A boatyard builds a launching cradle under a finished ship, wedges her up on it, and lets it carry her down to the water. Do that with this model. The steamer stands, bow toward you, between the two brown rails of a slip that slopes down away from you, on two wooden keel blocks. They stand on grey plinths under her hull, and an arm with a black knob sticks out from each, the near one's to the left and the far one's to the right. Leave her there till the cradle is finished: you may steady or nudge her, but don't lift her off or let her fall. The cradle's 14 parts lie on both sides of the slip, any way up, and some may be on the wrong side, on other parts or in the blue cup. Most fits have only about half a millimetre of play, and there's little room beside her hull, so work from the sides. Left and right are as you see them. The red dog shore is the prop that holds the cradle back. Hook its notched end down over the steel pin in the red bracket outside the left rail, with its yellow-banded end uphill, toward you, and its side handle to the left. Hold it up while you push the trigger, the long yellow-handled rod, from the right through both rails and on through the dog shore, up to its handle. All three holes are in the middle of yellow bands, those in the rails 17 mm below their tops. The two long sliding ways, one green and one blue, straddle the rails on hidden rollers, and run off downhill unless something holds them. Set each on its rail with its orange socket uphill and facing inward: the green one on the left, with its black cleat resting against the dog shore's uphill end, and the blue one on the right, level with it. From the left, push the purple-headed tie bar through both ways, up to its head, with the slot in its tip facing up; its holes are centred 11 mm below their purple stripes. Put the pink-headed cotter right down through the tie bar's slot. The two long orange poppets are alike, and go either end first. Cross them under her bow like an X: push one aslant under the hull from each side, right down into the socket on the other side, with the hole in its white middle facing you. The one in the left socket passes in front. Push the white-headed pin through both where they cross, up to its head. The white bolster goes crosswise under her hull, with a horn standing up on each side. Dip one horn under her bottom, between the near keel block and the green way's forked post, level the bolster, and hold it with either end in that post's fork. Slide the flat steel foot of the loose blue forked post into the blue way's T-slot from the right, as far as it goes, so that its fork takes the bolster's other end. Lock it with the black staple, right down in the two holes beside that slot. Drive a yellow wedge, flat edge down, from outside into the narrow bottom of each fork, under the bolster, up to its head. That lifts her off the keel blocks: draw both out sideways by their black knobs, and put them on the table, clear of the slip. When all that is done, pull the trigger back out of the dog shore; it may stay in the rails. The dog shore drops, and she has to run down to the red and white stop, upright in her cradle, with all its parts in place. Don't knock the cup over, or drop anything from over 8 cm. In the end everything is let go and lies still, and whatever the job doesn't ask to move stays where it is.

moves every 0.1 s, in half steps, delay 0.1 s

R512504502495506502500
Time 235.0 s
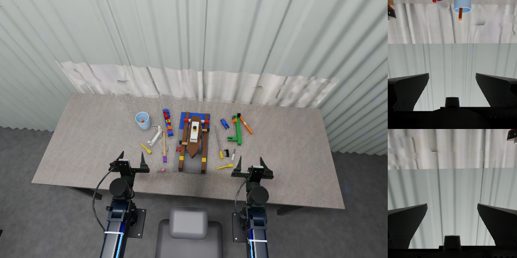C562 R562718334507504600400498507084 L432718340503508600400499503084

R526506502488512501500
R563514504473528504500
R595520505461544509500
R615530500454552514500
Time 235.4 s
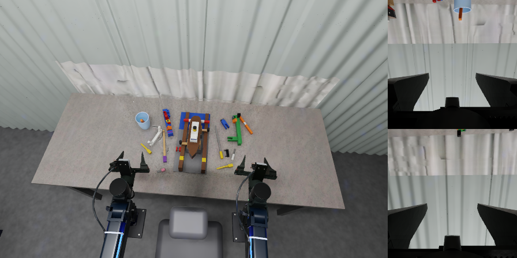C562 R567720334514512598401499515084 L432718340503508600400499503084

R623536495453556516500
R621528476455554517500
R616518460457552518500
R603498435462548520500
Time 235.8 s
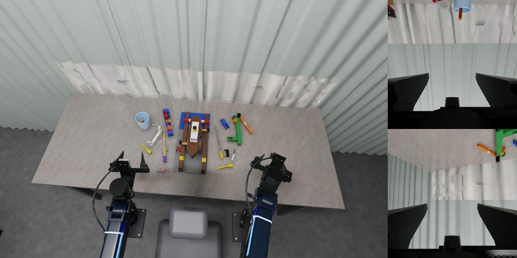C562 R592725332546546576414501551084 L432718340503508600400499503084

R593490416463546523500
R571484404467542528500
R553486401471540532500
R533486409477534531500
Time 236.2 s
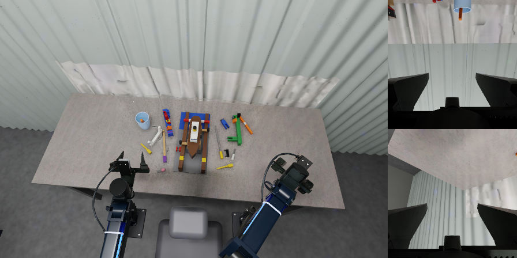C562 R610721317558567547434503575084 L432718340503508600400499503084

R518486419480530528500
R506492446489518521500
R500498466492510514500
R499502486498504508500
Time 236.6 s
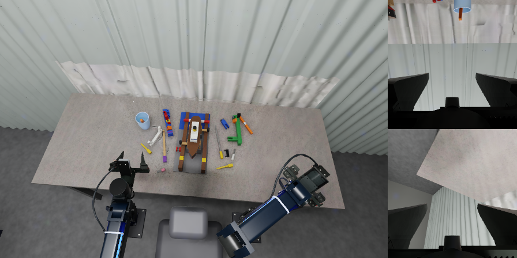C562 R614718304554579530449503586084 L432718340503508600400499503084

R500500496
hold
hold
hold
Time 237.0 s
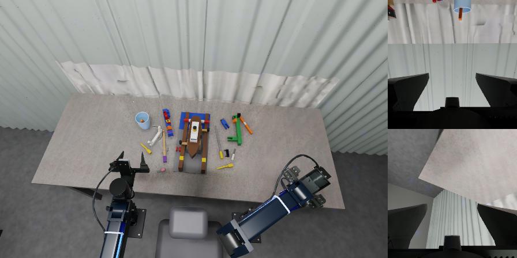C562 R614718302553580529450502586084 L432718340503508600400499503084

R503504511500496500460
R506508519500494500460
R512520550501486498460
R515530574501478498474
